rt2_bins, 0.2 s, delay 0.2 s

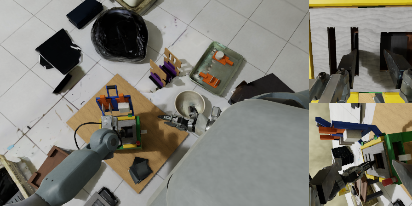R 243 -136 303, 83 38 -40, -37 -17 -91, 78. L 379 33 186, 20 -20 -96, -69 -72 1, 38. Camera 123 51 1200, 21 -23 -95, -75 -67 0

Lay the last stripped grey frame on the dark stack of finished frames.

0 128 128 128 128 128 128 59 128 128 128 128 127 127 255
